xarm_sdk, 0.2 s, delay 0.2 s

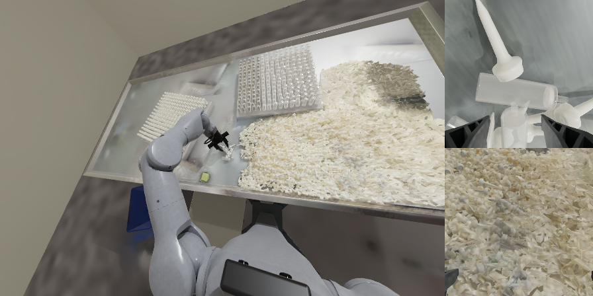R 250 -492 206, 69 42 -59, 51 -86 -1, 82. L 425 238 32, -35 -28 -90, 62 -78 0, 33. Camera 182 -4 725, 32 34 -88, 12 -94 -32
right.set_servo_cartesian([249.9, -491.9, 206.4, -178.8, -53.9, 30.0])
right.set_gripper_position(842)
left.set_servo_cartesian([424.8, 237.8, 32.4, -180.0, 26.3, 38.6])
left.set_gripper_position(338)

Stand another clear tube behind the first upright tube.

left.set_servo_cartesian([422.0, 236.5, 28.0, -180.0, 26.4, 38.1])
left.set_gripper_position(70)
